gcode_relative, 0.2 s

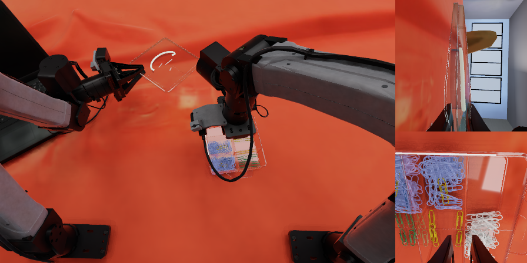R 264 -79 76, -2 -2 -100, 98 18 -3, 17. L 422 171 114, 55 -83 -10, 6 -8 100, 14. Camera 50 -4 565, 39 2 -92, 3 -100 -1

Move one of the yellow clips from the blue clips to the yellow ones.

T1 G91 G1 X-8.3 Y7.8 Z-3.7 A-0.1 B0.1 C-0.3 S17.6
T2 G91 G1 X0.0 Y0.0 Z0.0 A0.0 B0.0 C0.0 S8.1
